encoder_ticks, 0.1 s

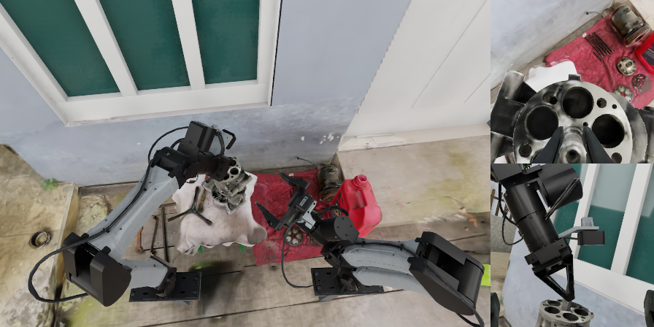R joints 52 60 4 79 -3 -15, 176 -40 276, 52 75 40, 73 -64 25, 98. L joints -30 75 71 -47 6 1, 296 89 231, 49 -40 -77, -56 -82 7, 13. Camera -154 36 900, 56 -1 -83, -3 -100 -1
2639,2731,2096,2948,2016,1880,98,1709,2898,2857,1512,2116,2058,13

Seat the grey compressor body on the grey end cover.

2643,2723,2092,2932,2019,1876,98,1707,2894,2827,1499,2069,2092,0
